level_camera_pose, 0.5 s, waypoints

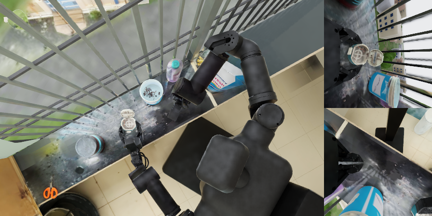R 104 1388 169, 0 100 0, -89 0 45, 6. L -182 1393 43, -26 50 83, 96 0 30, 76. Camera 1407, 0 100 9, 100 0 0
R526847292500600500411500545006 L455848261474550583596500530076

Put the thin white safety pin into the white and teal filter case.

R523841291499600498410500545000 L455848261474550583596500530065
